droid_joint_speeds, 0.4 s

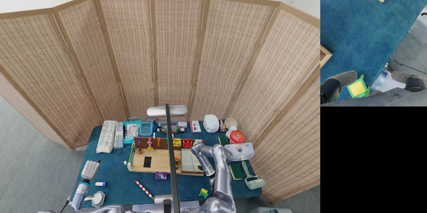R joints 75 -79 12 -69 123 104 0, 178 -348 136, 17 -27 -95, -83 -55 1, 56, tips -15 90 129, -23 141 135, -28 81 85, -45 82 78, -63 85 73. L joints 5 -45 -12 -104 97 79 29, 316 446 247, 44 3 -90, 86 -30 41, 64, tips -2 82 133, 13 140 149, 16 84 79, 34 90 74, 51 88 66. Camera -105 22 1252, 69 -2 -73, -5 -100 -2

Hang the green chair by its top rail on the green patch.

[0.28, -0.18, 0.06, -0.51, -0.09, -0.17, 0.31, 0.40, 0.000, 0.000, 0.000, 0.000, 0.000, 0.000, 0.000, 0.000, 0.000, 0.000, 0.000, 0.000, 0.000, 0.000, 0.000, 0.00, 0.00, 0.00, 0.00, 0.00, 0.00, 0.00, 0.32, 0.000, 0.000, 0.000, 0.000, 0.000, 0.000, 0.000, 0.000, 0.000, 0.000, 0.000, 0.000, 0.000, 0.000, 0.000]
